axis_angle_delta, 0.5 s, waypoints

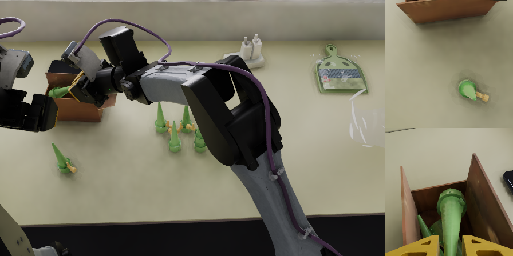R 427 258 98, 23 87 -44, 97 -26 -1, 9. L 275 301 195, 47 -9 -88, -16 -99 1, 92. Camera -118 3 705, 58 -2 -81, 0 -100 2

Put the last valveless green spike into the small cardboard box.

right gripper: 2.4
left rotation: -0.06 -0.63 0.77 0.1; gripper: 9.3
